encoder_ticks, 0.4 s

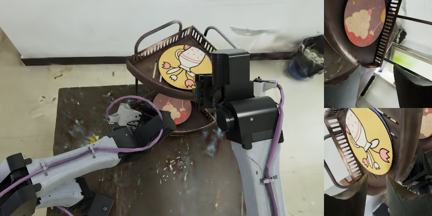R joints 32 97 123 -73 11 94, 353 -11 377, 68 19 -71, -64 -31 -70, 28. L joints -40 74 48 -23 -34 -113, 318 56 163, 77 8 -63, 63 -11 77, 50. Camera 8 -2 895, 43 9 -90, 33 -94 6
2407,3148,3446,1222,2178,3122,28,1595,2889,2594,1783,1661,765,50

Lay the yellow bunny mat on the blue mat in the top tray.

2419,3189,3631,1113,2210,3056,30,1595,2889,2594,1783,1661,765,50
